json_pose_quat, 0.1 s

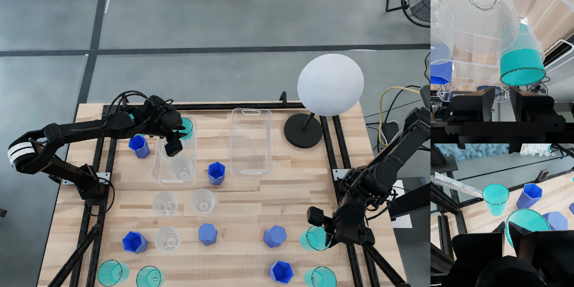R -202 -318 134, -60 28 -75, 39 92 4, 6. L 185 134 141, 24 -66 -71, 95 30 5, 22. Camera -285 20 1018, 43 0 -90, -1 -100 -1
{"right": {"position": [-0.202, -0.318, 0.134], "rotation": [0.343, -0.177, -0.919, -0.087], "gripper": 0.006}, "left": {"position": [0.185, 0.134, 0.141], "rotation": [0.320, 0.553, 0.740, -0.209], "gripper": 0.022}}

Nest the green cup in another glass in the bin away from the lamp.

{"right": {"position": [-0.195, -0.304, 0.173], "rotation": [0.341, -0.198, -0.914, -0.094], "gripper": 0.000}, "left": {"position": [0.172, 0.130, 0.165], "rotation": [0.320, 0.550, 0.742, -0.211], "gripper": 0.026}}
